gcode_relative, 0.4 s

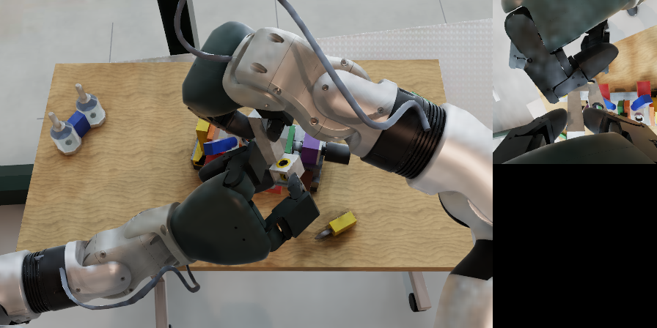R 283 3 331, -15 -37 -92, 37 84 -40, 14, tips -25 68 122, -23 89 119, -53 37 50. L 246 -17 296, 71 -54 -45, -35 -83 44, 21, tips 17 67 118, 20 95 116, 49 35 46. Camera 1 3 803, 46 3 -89, 1 -100 -3

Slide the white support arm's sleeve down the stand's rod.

T1 G91 G1 X0.0 Y0.0 Z0.0 A0.0 B0.0 C0.0 S45.1
T1 M100 (thumb) -1.2 -6.9 1.7
T1 M100 (index) -1.3 4.1 1.2
T2 G91 G1 X0.2 Y0.3 Z1.5 A-0.6 B-0.1 C0.1 S0.0
